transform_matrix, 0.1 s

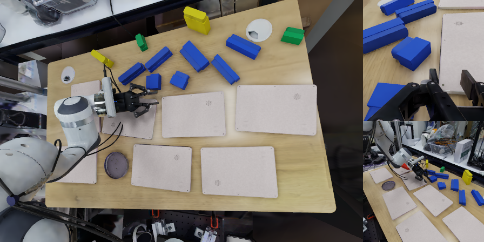R 607 111 56, 23 -85 -47, -97 -19 -14, 37. Camera 459 -199 700, 9 28 -95, 7 -96 -28
matrix: -0.025 -0.972 0.235 0.607 -0.486 -0.194 -0.852 0.111 0.874 -0.135 -0.467 0.056; gripper: 0.037

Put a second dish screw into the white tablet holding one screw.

matrix: 0.013 -0.983 0.185 0.538 -0.706 -0.140 -0.694 0.151 0.708 -0.121 -0.696 0.084
